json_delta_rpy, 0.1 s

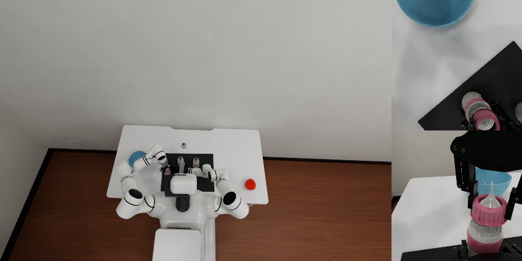R 281 155 47, 9 88 -46, 99 -10 0, 47. L 283 154 127, 0 -1 -100, 79 -62 1, 38. Camera -120 -47 1480, 47 0 -88, 1 -100 1

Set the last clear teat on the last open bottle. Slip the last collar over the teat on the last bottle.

{"right": {"grip": 0.05}, "left": {"position": {"x": 1.2, "y": 0.7, "z": -1.0}, "rotation": {"roll": 0.4, "pitch": -0.2, "yaw": -11.5}, "grip": 0.00}}
